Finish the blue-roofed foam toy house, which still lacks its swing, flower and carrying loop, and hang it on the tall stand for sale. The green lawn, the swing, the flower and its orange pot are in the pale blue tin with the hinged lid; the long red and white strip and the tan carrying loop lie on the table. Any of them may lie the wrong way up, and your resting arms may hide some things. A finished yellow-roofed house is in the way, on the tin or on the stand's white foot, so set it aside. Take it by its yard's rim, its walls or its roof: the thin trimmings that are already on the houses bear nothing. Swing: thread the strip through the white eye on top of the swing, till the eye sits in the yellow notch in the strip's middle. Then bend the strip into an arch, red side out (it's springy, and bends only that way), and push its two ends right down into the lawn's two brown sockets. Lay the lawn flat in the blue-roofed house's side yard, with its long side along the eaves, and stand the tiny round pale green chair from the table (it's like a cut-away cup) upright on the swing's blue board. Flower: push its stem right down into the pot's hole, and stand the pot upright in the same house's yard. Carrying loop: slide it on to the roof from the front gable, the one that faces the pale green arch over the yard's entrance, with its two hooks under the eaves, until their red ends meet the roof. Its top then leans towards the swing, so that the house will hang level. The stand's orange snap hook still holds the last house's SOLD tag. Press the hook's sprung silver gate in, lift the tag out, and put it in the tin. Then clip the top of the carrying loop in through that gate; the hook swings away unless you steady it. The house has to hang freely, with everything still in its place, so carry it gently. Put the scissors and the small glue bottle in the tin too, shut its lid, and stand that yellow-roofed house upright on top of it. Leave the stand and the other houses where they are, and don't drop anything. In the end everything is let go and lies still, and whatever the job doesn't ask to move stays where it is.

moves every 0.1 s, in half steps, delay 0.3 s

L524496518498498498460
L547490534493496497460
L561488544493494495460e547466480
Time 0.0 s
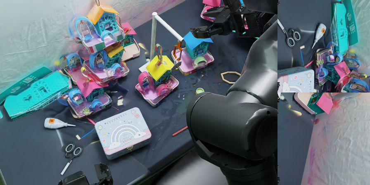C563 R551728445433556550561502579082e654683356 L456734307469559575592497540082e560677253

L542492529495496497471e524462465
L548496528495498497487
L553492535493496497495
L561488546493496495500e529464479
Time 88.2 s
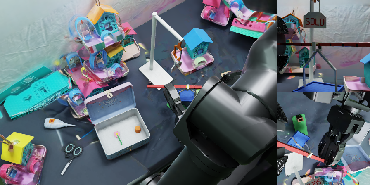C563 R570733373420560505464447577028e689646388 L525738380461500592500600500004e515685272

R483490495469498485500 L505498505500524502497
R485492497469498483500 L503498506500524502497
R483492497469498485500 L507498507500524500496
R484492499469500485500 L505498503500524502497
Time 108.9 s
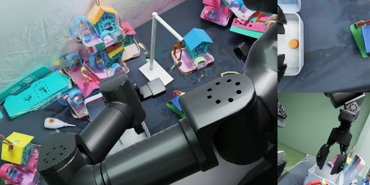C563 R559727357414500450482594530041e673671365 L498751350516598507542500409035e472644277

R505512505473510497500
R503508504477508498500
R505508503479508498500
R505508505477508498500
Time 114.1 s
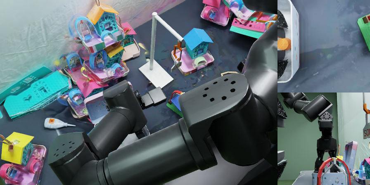C563 R562731359407486465488599491041e669674363 L500764350516599506542499409022e474651280

L515446505510496490500
L526456508517494483500
L537468512525490479500e516484442
L543476511526488477500
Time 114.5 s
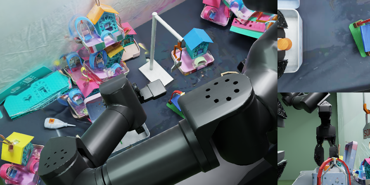C563 R562731359407486465488599491041e669674363 L500751350518598509543501410022e473645274

L550482507526488473500
L546484508526488473500
L542484507526488475500
L544484507526488475500
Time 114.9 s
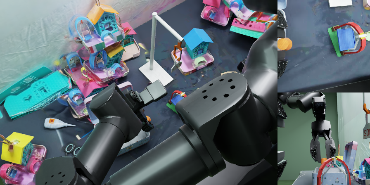C563 R562731359407486465488599491041e669674363 L509744351533591525549507413022e476641264

L545486504526486473500
L547488504524486473500
L545488502524488473500
L547486504524488473500
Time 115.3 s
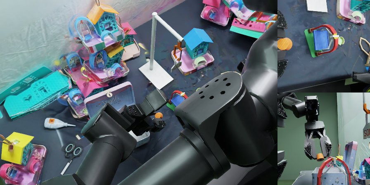C563 R562731359407486465488599491041e669674363 L518741352547577544557512419022e478639257

L547486504524488473500
L550486505526488473500
L547488504526486473500
L549488502523488472500
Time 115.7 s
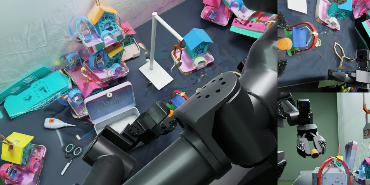C563 R562731359407486465488599491041e669674363 L528737353556558560566514426022e481641256

L549486504523488472500
L548486506524488473500e532564511
L545488502522488476500e538564510
L536490506519488478500
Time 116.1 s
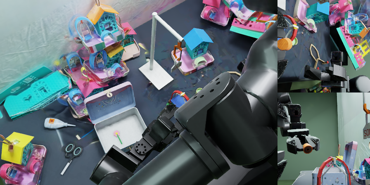C563 R562731359407486465488599491041e669674363 L538734354560534573574513434022e483649257

L527492505515490483500
L514494508508494490500
L509496506507496493500
L509492506509494492500
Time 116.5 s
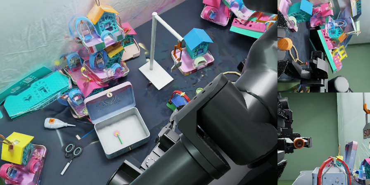C563 R562731359407486465488599491041e669674363 L547731354559513580580509440022e489661260

L511494506508494490500
L509494506507494493500
L505496507505494495500
L505494507507496495500
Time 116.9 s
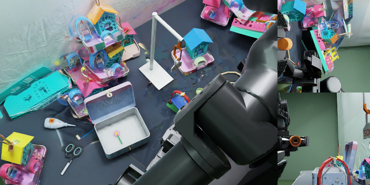C563 R562731359407486465488599491041e669674363 L550730354558505582581507442022e492666262

L503494508507496495500
L505494507505494493500
L501496506503494495500
L497498507
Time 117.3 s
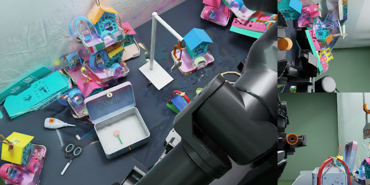C563 R562731359407486465488599491041e669674363 L552730354556499583582506444022e495669263

L493498507
L495496507
L495496507
L495496507
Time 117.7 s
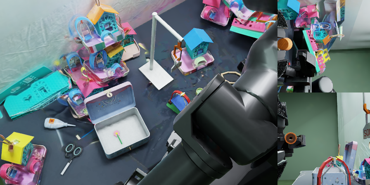C563 R562731359407486465488599491041e669674363 L553729354555497583583505445022e497671264

L493496507
L493496507
L495496507
L495496507
L495496507
L495496507
L493496507
L497498505
L497498505
L497498505
L497498505
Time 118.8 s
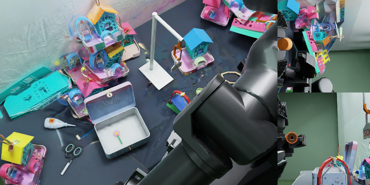C563 R562731359407486465488599491041e669674363 L553729354555497584584505446022e497671264

L497498505
L497498505
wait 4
R485496495500500502495
R472492489500500502495
R471492487
R478492490
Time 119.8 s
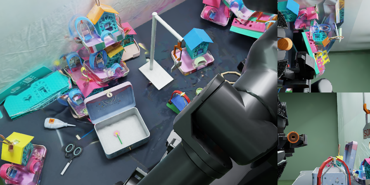C563 R562731359407486465488599491041e669675363 L553729355554496584584505446022e497671264

R482494491e498504511
R484494491500498502500e498504514
R486494492
R491498495
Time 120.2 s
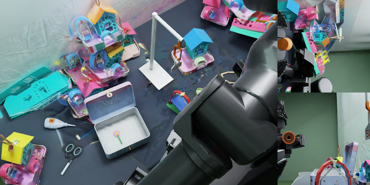C563 R557730357407485465488599491037e667676362 L552729355554496584584505446022e497671264

R491496495
R489496494
R486494492
R491496495e500502512
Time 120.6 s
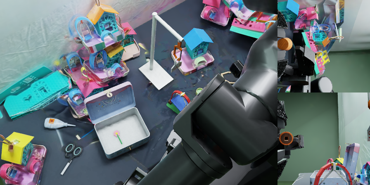C563 R554729356408485465487599491037e666677363 L552729355554496584584505446022e497671264

R497498496e502502514
R502502498500498500492
R502500498500498500492
R502500500500500500484
